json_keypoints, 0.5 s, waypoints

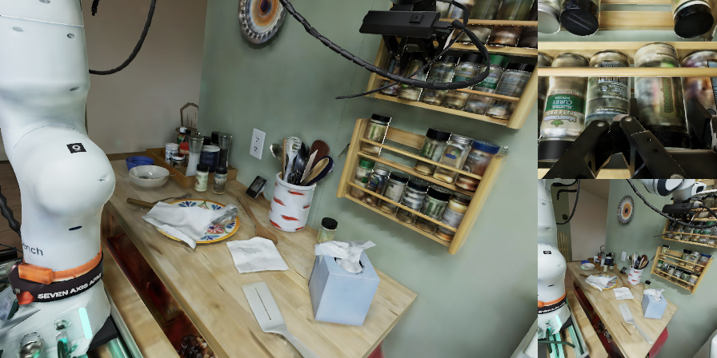R 657 -231 563, 71 0 -71, 0 100 0, 50. Camera -81 -524 514, 69 63 -37, 71 -68 17
{"arm": {"points": [572.4, -231.4, 648.1, 657.1, -266.4, 563.0, 657.0, -196.0, 563.1]}}

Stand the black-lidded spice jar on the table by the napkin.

{"arm": {"points": [577.6, -232.6, 650.4, 662.5, -268.0, 565.4, 662.4, -196.8, 565.5]}}
